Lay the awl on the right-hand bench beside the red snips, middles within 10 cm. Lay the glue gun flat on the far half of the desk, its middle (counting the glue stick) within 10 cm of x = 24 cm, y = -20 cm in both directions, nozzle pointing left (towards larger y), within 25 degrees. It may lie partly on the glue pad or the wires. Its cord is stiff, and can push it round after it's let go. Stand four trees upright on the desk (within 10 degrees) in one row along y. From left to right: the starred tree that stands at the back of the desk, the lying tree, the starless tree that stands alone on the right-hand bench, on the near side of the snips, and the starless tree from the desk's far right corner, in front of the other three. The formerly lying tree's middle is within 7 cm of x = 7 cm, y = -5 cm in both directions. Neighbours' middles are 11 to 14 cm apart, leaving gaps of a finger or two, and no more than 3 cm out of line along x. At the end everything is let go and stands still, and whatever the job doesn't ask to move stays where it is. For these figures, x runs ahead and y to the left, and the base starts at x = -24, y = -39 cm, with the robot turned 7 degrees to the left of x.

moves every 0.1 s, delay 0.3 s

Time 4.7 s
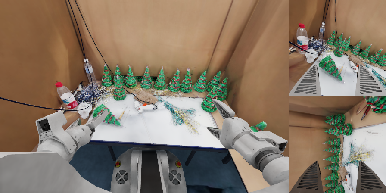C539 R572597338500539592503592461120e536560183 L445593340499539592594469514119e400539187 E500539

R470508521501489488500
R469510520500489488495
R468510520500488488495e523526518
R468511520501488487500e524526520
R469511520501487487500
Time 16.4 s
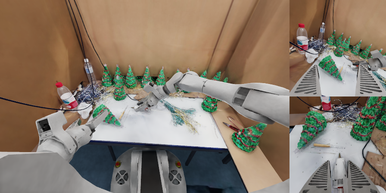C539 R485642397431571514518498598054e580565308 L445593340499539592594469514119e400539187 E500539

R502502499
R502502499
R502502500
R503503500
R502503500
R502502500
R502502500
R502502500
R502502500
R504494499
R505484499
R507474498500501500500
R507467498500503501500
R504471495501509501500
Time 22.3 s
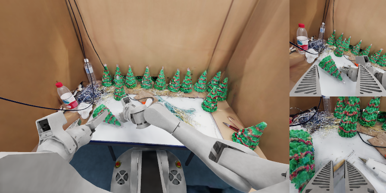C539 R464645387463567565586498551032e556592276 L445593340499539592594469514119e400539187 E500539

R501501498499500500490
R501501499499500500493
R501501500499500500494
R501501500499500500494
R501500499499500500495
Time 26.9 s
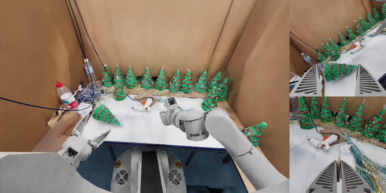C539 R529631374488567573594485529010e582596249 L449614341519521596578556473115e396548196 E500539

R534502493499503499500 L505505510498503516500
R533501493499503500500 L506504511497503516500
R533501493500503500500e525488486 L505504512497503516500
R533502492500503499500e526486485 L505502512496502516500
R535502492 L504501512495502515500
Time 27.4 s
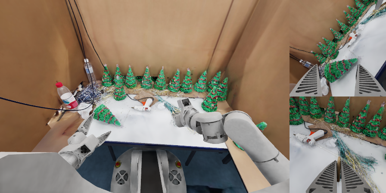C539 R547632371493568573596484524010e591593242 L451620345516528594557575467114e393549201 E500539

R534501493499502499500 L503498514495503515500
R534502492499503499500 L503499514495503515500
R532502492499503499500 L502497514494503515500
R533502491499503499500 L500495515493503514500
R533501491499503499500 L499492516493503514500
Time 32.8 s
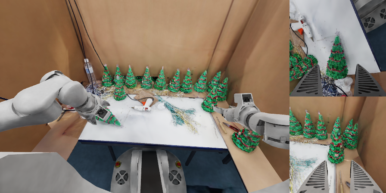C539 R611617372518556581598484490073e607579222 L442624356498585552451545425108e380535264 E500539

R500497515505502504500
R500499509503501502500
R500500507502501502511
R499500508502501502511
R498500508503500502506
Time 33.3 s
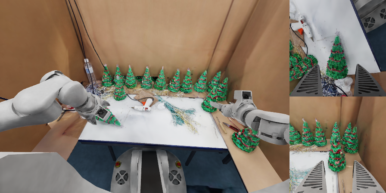C539 R612615379517551584599492485090e604582225 L442624356498585552451545425108e380535264 E500539

R499499507502500502500
R500501505502501502500
R498501506
R498501506502500502500
R500499505
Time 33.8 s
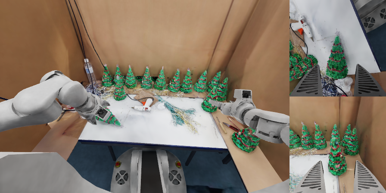C539 R613615382516549586599495484100e604583226 L442624356498585552451545425108e380535264 E500539

R500501502
hold
hold
hold
R500504508 L499507507
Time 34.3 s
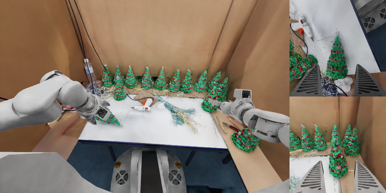C539 R612615383515548586599498484100e603584227 L442624356498585552451545425108e380536265 E500539

R500509515 L497515514500499500500
R502508520 L498519518
R503507521 L499520518
R503508522 L500520517
R503508523 L499520516e505510511
R504507522 L500518514e504506511
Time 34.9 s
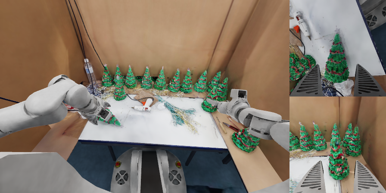C539 R613619388515548586599498484100e602585231 L441631361497585552451544425108e381541267 E500539

R504505520 L498513515
R504505518 L499511512
R503505517 L500511509
R503504514500500499495 L500508506500500500495
R502503513500500499495 L500505504500500500495
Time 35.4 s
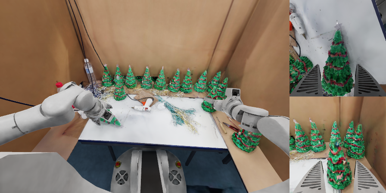C539 R614624398515548586599498484100e602587240 L441640368497585552451544425108e384546270 E500539

R501501508500500500492 L500502503500500500492e500496505
R500500503500500500492 L501501501500500500492e499495504
R500500501500500500492 L499497503500499499492
R500501500500500500492 L500498501500499499492
R499501500500500500492 L500499500500499500492
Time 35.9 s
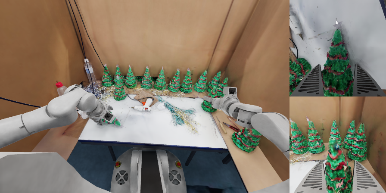C539 R615626403516548586599498483090e601588245 L441644369497585552451544425098e385548272 E500539

R499501500500500500492 L500499500500500500492
R499501500500500500492 L500499500500500500492
R499501500500500500492 L500499500500500499495
R499501500500500500492 L501500500500500499495
R500501500500500500492 L501500500500500500506
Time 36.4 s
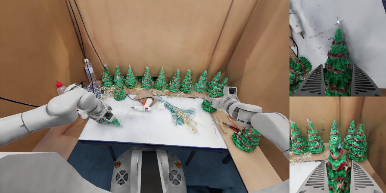C539 R615625403516548586599498483073e601588245 L440643370497585552451544425086e385548273 E500539

R500500500500500500495
R500500500500500500495
R500492500500500500506 L500490500
R500483500 L500480500
R501469500 L501465501
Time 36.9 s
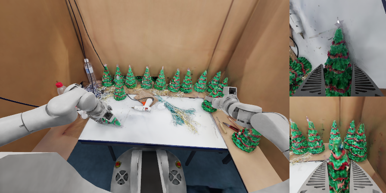C539 R615626403516548586599498483068e601587246 L441643370497585552452544425086e384547273 E500539

R502459500 L501457500
R501472501 L501471501
R500489501 L501489501
R501498500 Le499494501
R501498500
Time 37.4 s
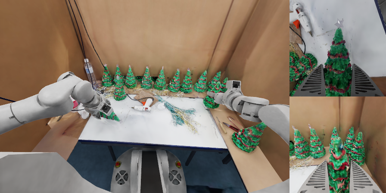C539 R615615403516548586599498483068e603586247 L440631370497585552451544425086e383542273 E500539

R501498500 L501497501
R501498500 L502498501
R501498500 L502499500
R501497500
hold
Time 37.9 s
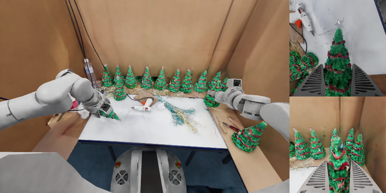C539 R615614403516548586599498483068e603586247 L440630370496585552451544425086e383540273 E500539

hold
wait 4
R493499496 L503499500501497496500
R487498492500499500500 L506497501501494492500
R478501486500498501500 L511498499501492488500
R474503482499498500500 L515499499501490485500
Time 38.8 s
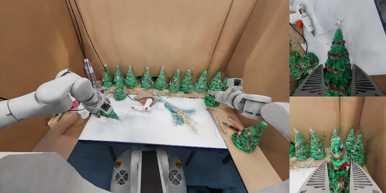C539 R615613403516548586599498483068e603586247 L441629370497585552453545424086e383540273 E500539

R471504481499498500500 L516501498501489484500
R470504481499497500500 L517501498501490484500
R468506480499497501500 L517502497501491484500e499507486
R468506480 L517503496501491483500
R467506480499497501500 L516503496501492483500
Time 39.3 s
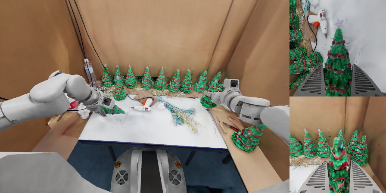C539 R603610396514547587599497486068e601587241 L450626372511582556480557420086e382542268 E500539

R467505480499497500500 L516505494501493482500
R469505480499497500500 L516507493501494481500
R470504480 L514509491500495481500
R471504480499498500500 L513509490500495481500
R470503481499497500500 L513507491501495481500
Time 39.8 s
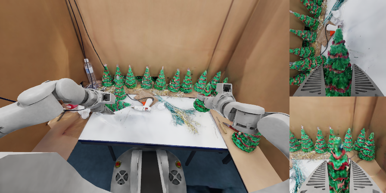C539 R590610388510547588599498490068e599588235 L458622374525574562507563423086e382547259 E500539

R471502481 L512507491501495481500
R471503481500498500500 L511505492502495481500
R471503481500497500500 L510504493502494481500
R472502481 L510504493501493481500
R471502481500498500500 L509502494501493481500
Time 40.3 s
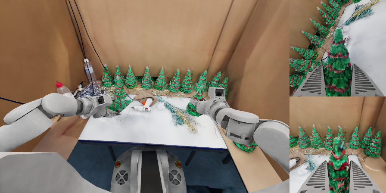C539 R576610380507548588600498494068e596589229 L465620372542560568534559427086e385559243 E500539

R470502482 L509501495502493481500
R472502482500498501500e483503485 L509502495502492482500
R472502483e481503483 L509503495502492482500
R470507480499498501500 L510504495501493481500
R471507481 L510504497501493481500
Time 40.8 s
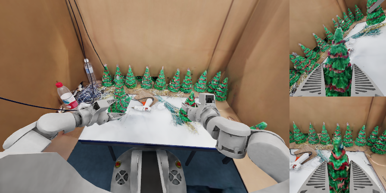C539 R562611371504547588600497497068e592589223 L470618371550542576559547435086e393569229 E500539

R473506482e482500483 L510503498501493481500
R472505483500499500500e479500482 L510502497502494481500
R471507481 L509502498502494481500
R471509481 L509503498502494480500
R477512485 L508508499502495482500
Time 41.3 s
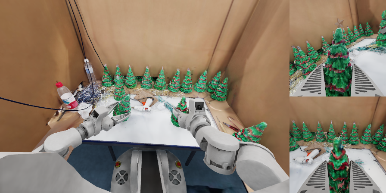C539 R549613363502548588600497500068e585589216 L475617370551523583579526444086e404578221 E500539

R483515489e483495481 L507511500502495485500
R488515492e482495481 L506510500502496489500
R490516493 L504510500502498494500e508507507
R494513496 L502510500e502504508
R496511497 L500510500
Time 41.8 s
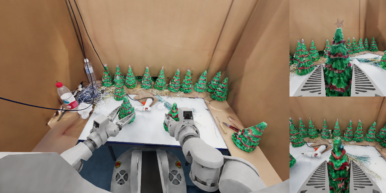C539 R538618356501548588600496501068e579589210 L478620370548507588588503452086e415585219 E500539

R496509498e493496491 L500508500500501499500
R497507498e492497491 L502507500
R498507498 L502505500
R500505499 L502504499
R500504500 L502504499501500499500
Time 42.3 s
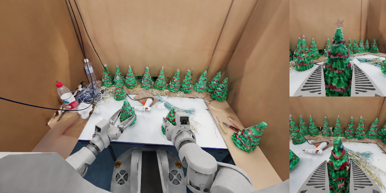C539 R536623355501548588600497501068e576588207 L478625370547504588588500453086e417587222 E500539

R499505499 L502504499
R499503499 L502503499
R498501499501499501522 L502501499500501499522
R498500499501499501522e495498494 L503499499500501499522
R500501499500500500514e493498495 L502500499500500500515
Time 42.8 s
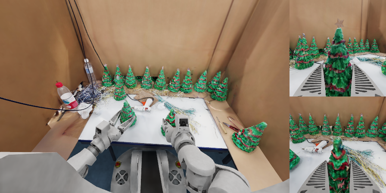C539 R536626355501548588600497500068e575587206 L478627370547503588588500453086e418588223 E500539

R500502498 L502501499
R500502498 L502501499
R500501498 L503502498
R500502498 L503502498
R500502498 L503502498
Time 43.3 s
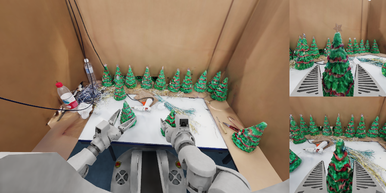C539 R536625355500548588600498501089e574587205 L478626370547503588588499453107e418588224 E500539

R499502499 L503502498
R499502499 L501501499
R499502499
R499502499
R499502499
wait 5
R501491496 L499495498
R502483493 L498489496
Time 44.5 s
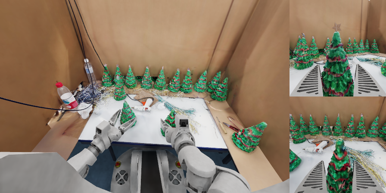C539 R536626355500548588600498501089e574587204 L478627370547503588588499453107e418588223 E500539

R501474489 L495481493
R501470486 L493477491
R500468485 L492475490
R498468484 L493475489
R500469484e489492486 L493475489
R504469484500501501500e486491485 L493476489
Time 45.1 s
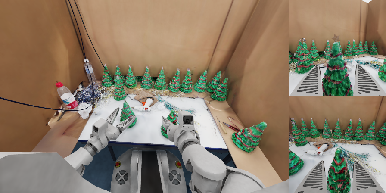C539 R537615351501547588600497500089e573585201 L477619367548503588588500452107e416585218 E500539

R514476483502503502500 L492476492
R522481484504504503500 L492475494498499500500
R531492487504505504500 L488479500497500500500
R533500489504506504500 L485484504496502499500
R532508489503507504500 L481492509496504499500
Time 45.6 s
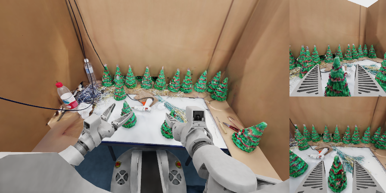C539 R541600342503545589600499497089e573578192 L473605362547504588588500453107e411578211 E500539

R532511490501507503500 L479497512495504500500
R533510490499508502500 L476503516495503500500
R533509491498509502500 L477505517495502501500
R535508491497510501500 L478505520494500501500e483493519
R536508491497511500500 L480504522494499501500e484494519
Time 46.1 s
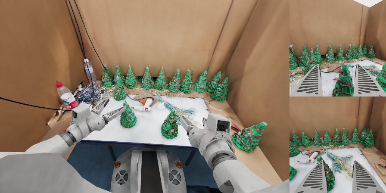C539 R557602338510542590599504487089e578565181 L465601366551509585586496449107e404574212 E500539

R536506491496511500500 L484505525494496503500
R535507490495511499500 L487504528494494503500
R535505490496512499500e472503499 L495500528495494502496
R535503491497512499500e469503500 L498500529495494502500
R538501492498511498500 L499500530496494503500
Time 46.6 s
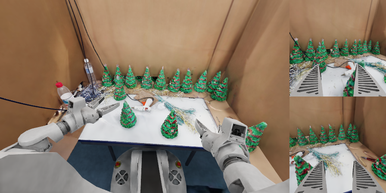C539 R573606333526547585595503469089e572563178 L456605376548520585587493452107e398572221 E500539

R539501492499510498500 L499500530496493503500
R536502491500510499500 L499500530496493503500
R535505490501510500500e476497500 L500500530496493502500
R536505491501510500500e474498501 L499500531497493502500
R538505490501510500500 L498501530497493503500
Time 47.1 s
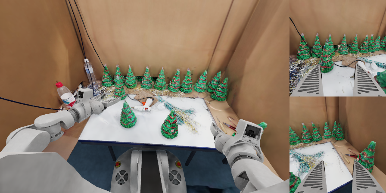C539 R591608328542550576588498453089e561563178 L454608390537531588593494463103e398575232 E500539

R537505492501509500500 L495503530496493503500
R532505494502508500500 L495503528496493503500
R521502497502505500500 L496500520498496502500
R517502498501504500500 L497500517498496501500
R517502498501505500500e488506508 L496503515497495502500
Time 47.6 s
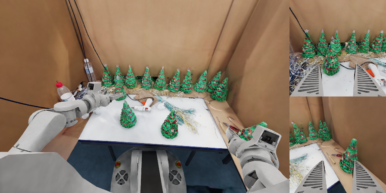C539 R608612322554549568580497439089e552564179 L454612404525540588597497475103e401580246 E500539

R517502499501505500500e488507508 L497502514498495502500
R515502498501504499500 L497500513499496502500
R512501499 L497501510499497501500
R511499500501502499500 L497501508
R509498501 L497502506499499500500
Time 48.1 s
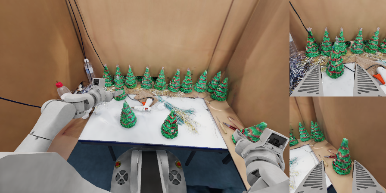C539 R615614320559549564575498433089e548566182 L453613412517544588598499482103e404582256 E500539

R508499501501502500500 L498502504499499501500
R507500500 L498501504
R507500500501502500500 L498501504499499500500
R506500500 L497502504
R506498501 L498502503499499500500
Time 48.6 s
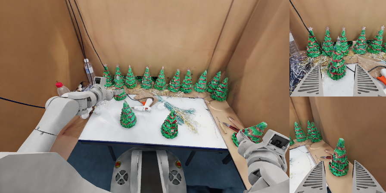C539 R619615319561548563573497432089e548567183 L452614414514545588599500484103e406582259 E500539

R505497501 L499501502
R502497502
R502497502
R502497502
R502497502
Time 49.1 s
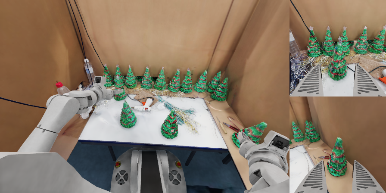C539 R621616318562548562572497431089e547567183 L451614416513546588599501485103e406582261 E500539

R502497502
R502497502
R501498502
R501498501
R500499501
hold
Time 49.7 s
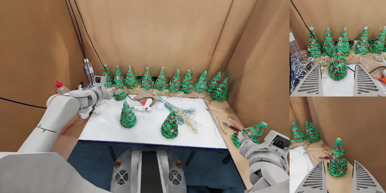C539 R621615319562548562572497430089e548568184 L451614416513546588599500485103e406582261 E500539

R506504508 L503505510
R512510515 L505509520
R515514519 L504509528
R516514520 L503508530
R516514520 L502508529
R515514520 L502507528
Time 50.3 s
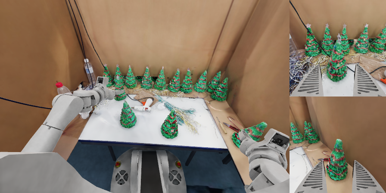C539 R625617322562547562572497430089e548572187 L453618420514547587599500485103e408582265 E500539

R513512517 L502506525
R512511515 L502505523
R509509512499500500495 L501503518501499500495
R507507510499500500495 L500502514501500500495
R504504505500500500492 L500499508501500501492
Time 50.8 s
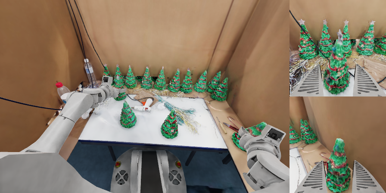C539 R633623331562547562571498430089e551581197 L455624432513547587599500485103e412581275 E500539

R502502502500500500492 L499498504501500501492
R500500501500500500492e505501500 L499498502501500501492
R500500500500500500492e505501499 L499498501501500500492
R500500500500500500492 L499498501500500500492
R500500500500500500495 L499498501500500500492
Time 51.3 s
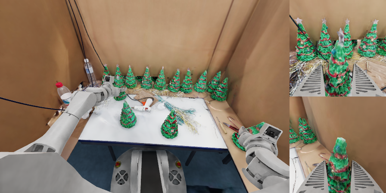C539 R635626334562548562571498430075e553585201 L456626436513547587599500485089e413580279 E500539

R500500499500500500495 L498498501500500500492
R500500499500500500506 L499498501501500500492
L499499501501500500492
L499499501501500500495
L499499500500500501495
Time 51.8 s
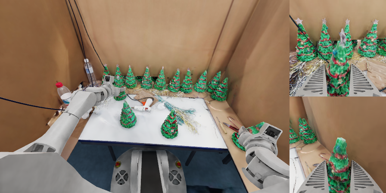C539 R635626334562548562571498430074e554585201 L456625437513547587599500485074e413580280 E500539

R498491500 L500490497500500501506
R496483500 L500481494
R494471500 L500467491
R492463500 L501460487
R495474502 L501473491
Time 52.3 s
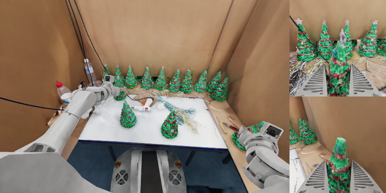C539 R634624334562548562571498430074e554585201 L456624436513547587599501485073e413580279 E500539

R498490502 L501489497
hold
L499497501
L499496501
L499496501
